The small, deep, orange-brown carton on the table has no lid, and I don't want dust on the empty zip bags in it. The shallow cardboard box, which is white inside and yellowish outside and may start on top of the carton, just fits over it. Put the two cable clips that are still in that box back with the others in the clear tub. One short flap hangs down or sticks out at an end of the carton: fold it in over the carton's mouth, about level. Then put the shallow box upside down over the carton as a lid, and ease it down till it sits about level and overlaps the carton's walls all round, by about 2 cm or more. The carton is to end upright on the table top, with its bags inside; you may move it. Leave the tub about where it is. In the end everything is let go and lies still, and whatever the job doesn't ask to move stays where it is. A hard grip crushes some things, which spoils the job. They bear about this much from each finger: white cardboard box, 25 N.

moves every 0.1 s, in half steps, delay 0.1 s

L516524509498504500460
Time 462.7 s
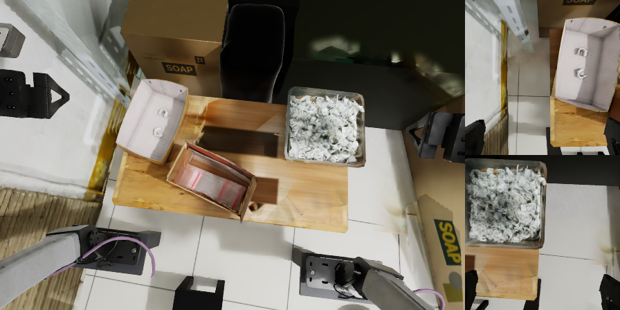C576 R592604282503588547599503488090 L418599304503588547599502489090

L533548519494508501460
L541562526492510502476
L544564531495510503495
L539564536497508505500
L539564536499506504500
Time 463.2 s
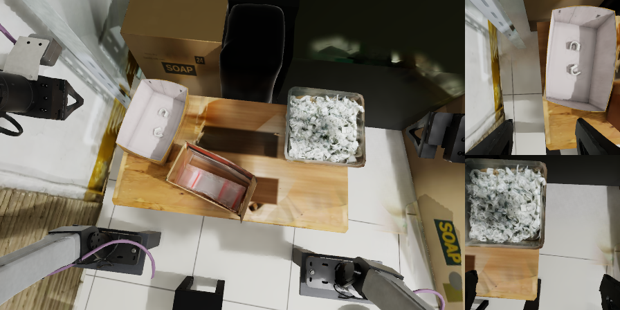C576 R592604282503588547599503488090 L426611307506591541598502480046

L539564538499506504500
L542566540498506502500
L540562540497506503500
L541564538497506503500
L541566538497508503500
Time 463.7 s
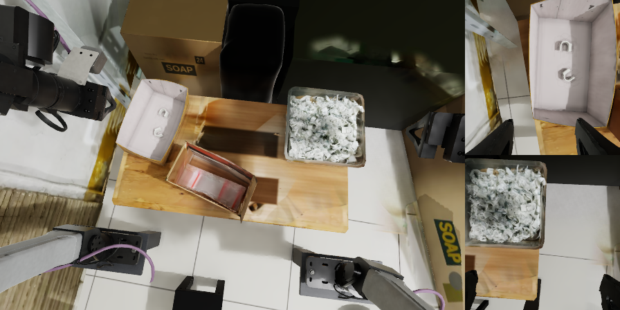C576 R592604282503588547599503488090 L435625312508593535596503472046

L540566534497508503500
L540568534497508503500
L540568534497508503500
L539564530497508503500
L528546523
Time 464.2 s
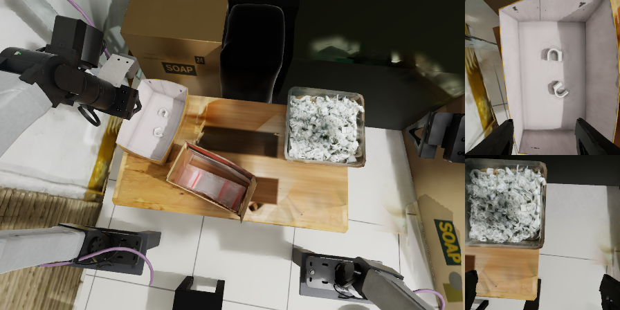C576 R592604282503588547599503488090 L444639318509595530593502465046

L520540518498502502500
L516536515498502502500
L515538513
L514538509497504503500
L512532506
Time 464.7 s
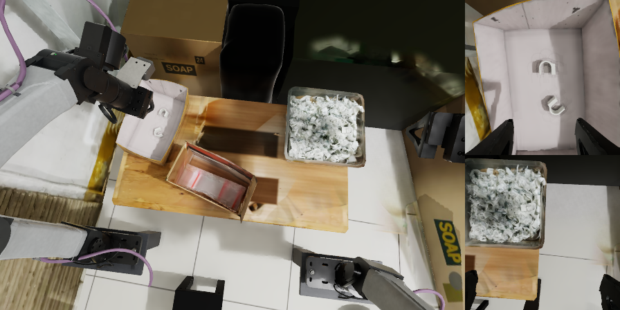C576 R592604282503588547599503488090 L448645321509595529592503462046

L509526504
L507524503497502503500
L507526503
L507526503495502503500
L507524503
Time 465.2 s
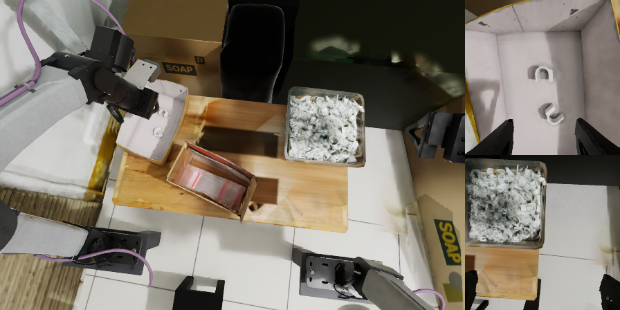C576 R592604282503588547599503488090 L449649322510595528592502461046

L504516501
L504508499
L502506500
L502506498
L500506498
L500506498
L500506498
L500506498
L500506498
L500506498
L500506498
L500506498
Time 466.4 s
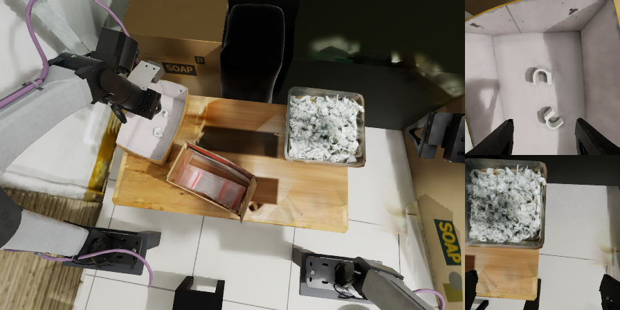C576 R592604282503588547599503488090 L450651322509596528592503460046

L502504498
hold
hold
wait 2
L501526506
L503554514
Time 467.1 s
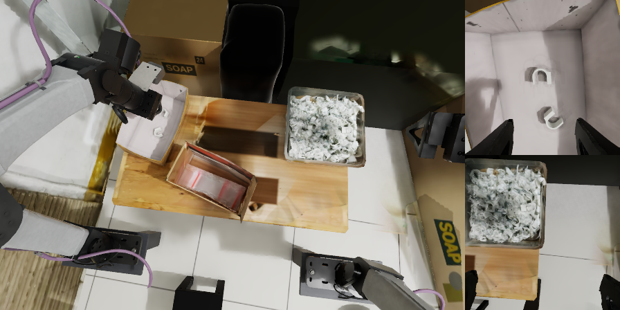C576 R592604282503588547599503488090 L450652322509596527591503460046

L504574520498500500500
L506576517
L506558519
L506542519
L506532517506502499500
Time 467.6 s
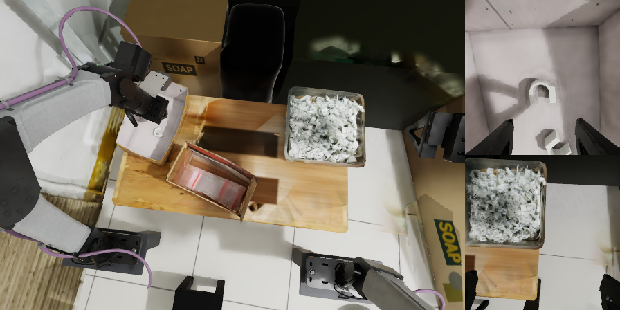C576 R592604282503588547599503488090 L451665325508597525591503460046

L505530513
L504528509
L503520503
L502518502
L502518502
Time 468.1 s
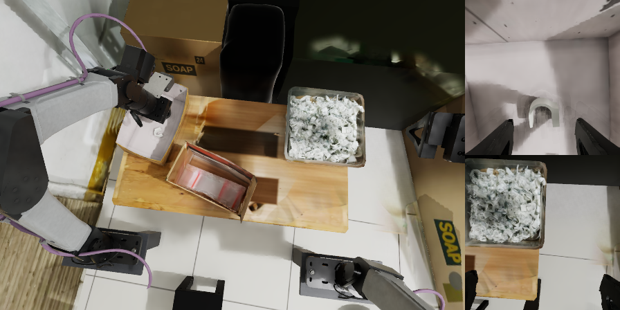C576 R592604282503588547599503488090 L452669327508596526591503460046

L500522502
L500526500
L500520498
L500514498
L500508498
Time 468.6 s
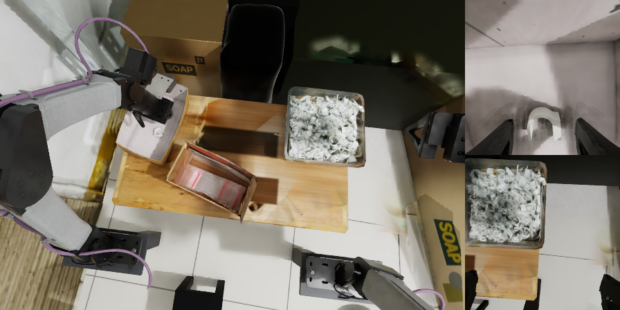C576 R592604282503588547599503488090 L452672328508596526591503459046

L499506496
L499506496
L499508496
L499508496
L499506496
L499506494
L499506494
L499506494
L499506496
L499506496
L499506496
L499506496
L499506496
L499504496
L500504498
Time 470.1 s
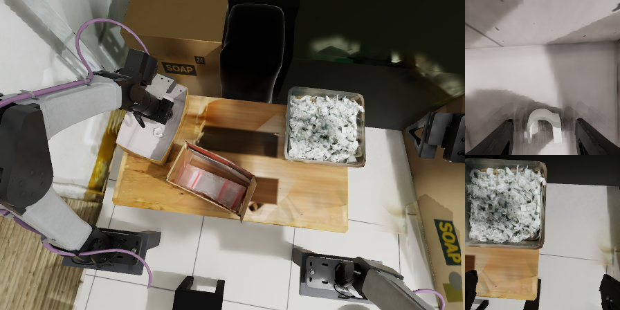C576 R592604282503588547599503488090 L452672327508596526591503459046

hold
hold
L500500498500500500495
L500500498500500500495
L500500498500500500493
L500498500500500500493
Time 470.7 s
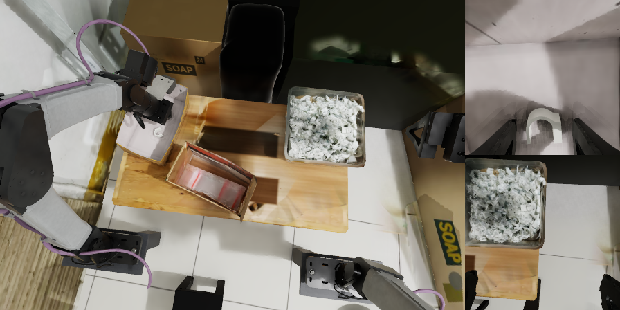C576 R592604282503588547599503488090 L452673327508596526591503459040

L500498502500500500493
L500498502500500500493
L500498502500500500493
L500498502500500500493
L500498502500500500493
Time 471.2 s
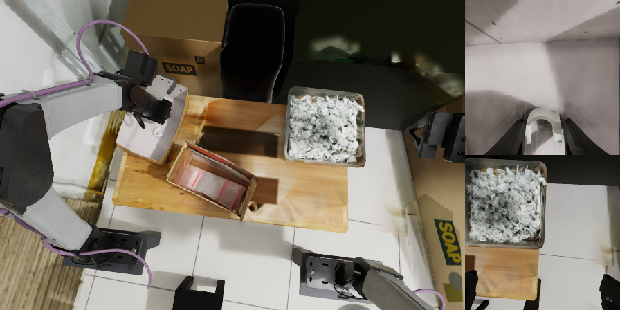C576 R592604282503588547599503488090 L452673327508596526591503459026

L500498502500500500493
L500498502500500500493
L500498502500500500495
L500498502500500500495
L500498500500500500506
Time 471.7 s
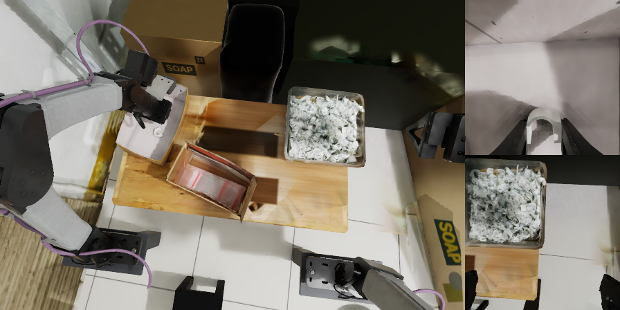C576 R592604282503588547599503488090 L452673327508596526591503459024

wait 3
L496464493
L494430483
L500388473505506495500
L508352472512512491500
L538344469516516490500
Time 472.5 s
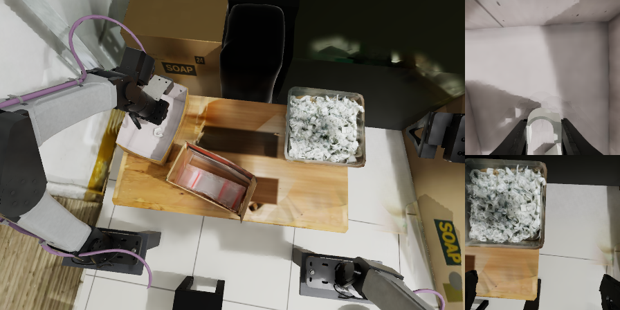C576 R592604282503588547599503488090 L451663323508596525591503458024

L564358463512520489500
L581398457506518490500
L579430458502514491500
L574444463503508493500
L548456477503502493500
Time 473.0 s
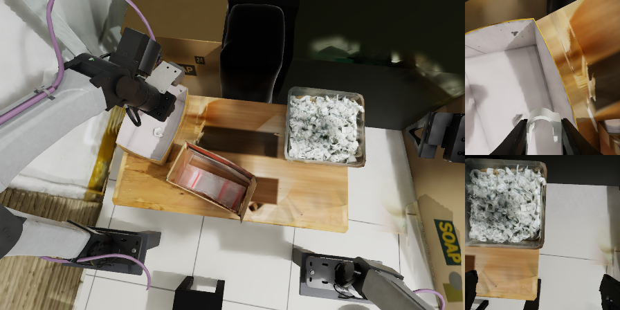C576 R592604282503588547599503488090 L466645316515594529584503446024

L552454486507502492500
L559456489508502490500
L575456487510504490500
L559464491508502490500
L560472495508502492500
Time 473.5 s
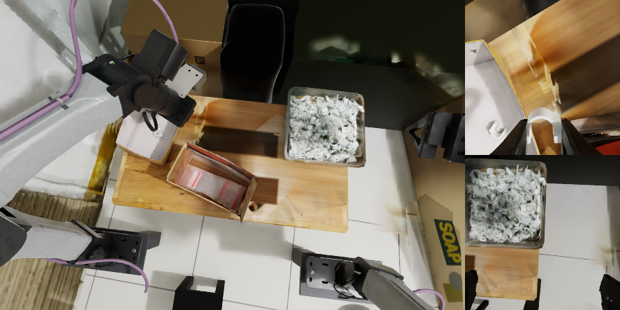C576 R592604282503588547599503488090 L479639312521593530580501440024

L565480496507500492500
L579482497508502492500
L565486498507502492500
L566488500508502492500
L571488505508502492500
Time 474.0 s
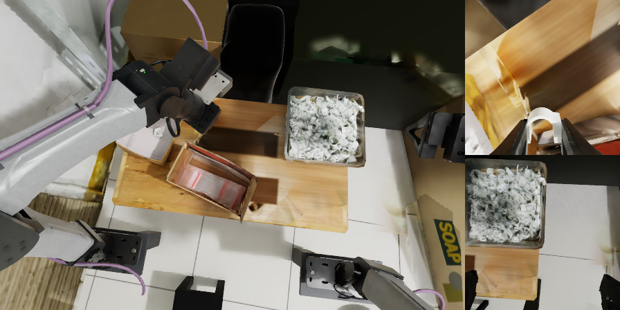C576 R592604282503588547599503488090 L491638308524592530577501436024

L585486506510502490500
L569486505510502490500
L568490503510502490500
L571490507510502490500
L588492509512502489500
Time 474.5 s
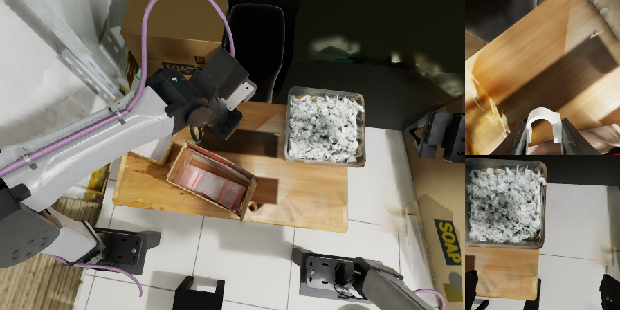C576 R592604282503588547599503488090 L504639307527591532574501433024

L570492509510502490500
L571494505508502490500
L574494508510502490500
L588496509512504489500
L567496508508502490500
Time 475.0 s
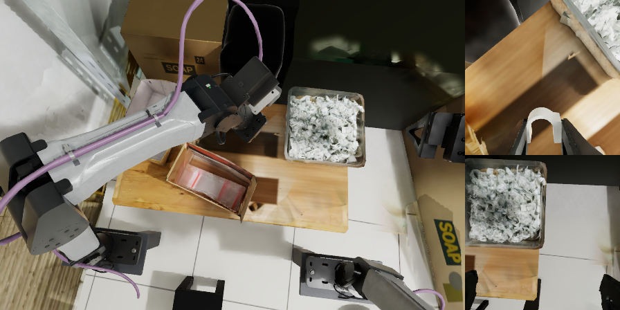C576 R592604282503588547599503488090 L519641305531589533570502429024

L570498503508504490500
L575498508508504488500
L590502509510504488500
L567502508508502490500
L568506503508504490500
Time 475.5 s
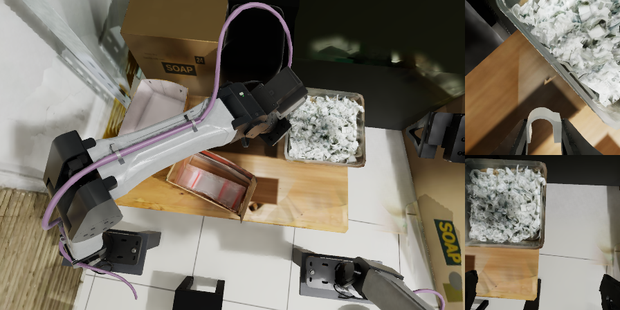C576 R592604282503588547599503488090 L533645304536587533566502425024

L573506506510504490500
L585506512510504488500
L570506509508504490500
L555510506506504490500
L543508511508502490500
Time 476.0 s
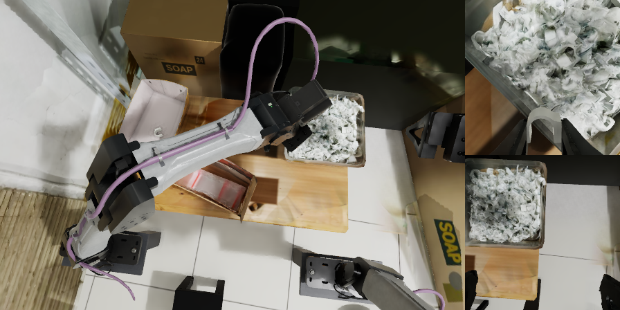C576 R592604282503588547599503488090 L545649302539586533562502422024

L542506513508502490500
L544504513508502490500
L539502512508502490500
L535498511508502490500
L531496511507502492500
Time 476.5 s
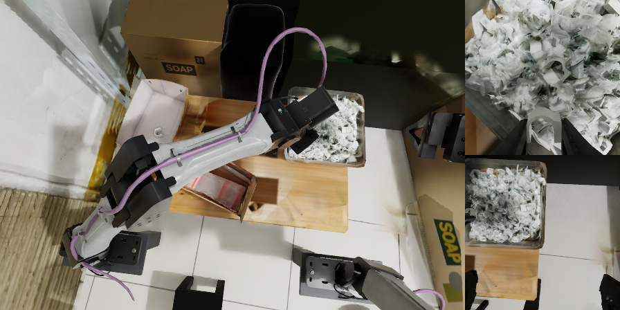C576 R592604282503588547599503488090 L550653302541585534561502421024

L532494513507502492500
L529496512507502492500
L524500507507502494500
L520498506505502495500
L518494508505502495500
